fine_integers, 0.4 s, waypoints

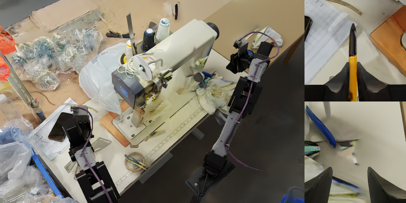R 312 -669 140, 86 0 -51, -1 -100 -1, 44. L 493 79 113, 71 -54 -45, -60 -80 1, 9. Camera -175 246 1255, 42 -35 -84, -63 -77 0
31210,-66891,14035,-27221,252,-15554,4445,49280,7916,11334,22922,-7616,14127,893

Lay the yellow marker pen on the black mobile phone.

31215,-66894,14046,-27203,234,-15577,4460,62031,14699,7968,20844,-10247,12874,0
